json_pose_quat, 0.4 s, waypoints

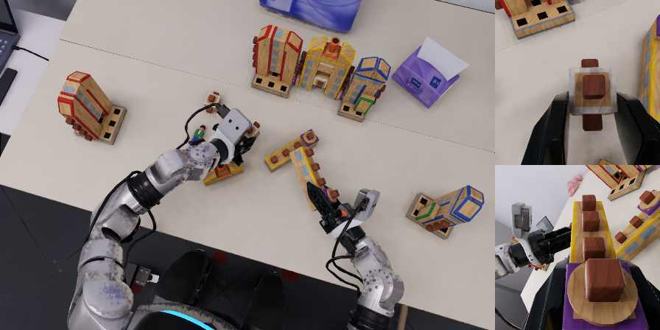R 355 -68 115, 54 83 -14, 45 -43 -78, 31. L 415 110 71, 76 -27 -60, -33 -94 1, 31. Camera 137 -22 857, 26 12 -96, 43 -90 0
{"right": {"position": [0.355, -0.068, 0.115], "rotation": [0.533, -0.755, -0.030, -0.381], "gripper": 0.031}, "left": {"position": [0.415, 0.110, 0.071], "rotation": [0.079, 0.881, -0.147, 0.442], "gripper": 0.031}}

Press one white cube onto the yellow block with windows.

{"right": {"rotation": [0.533, -0.755, -0.030, -0.382], "gripper": 0.000}, "left": {"position": [0.364, 0.048, 0.093], "rotation": [0.160, 0.799, -0.218, 0.536], "gripper": 0.000}}
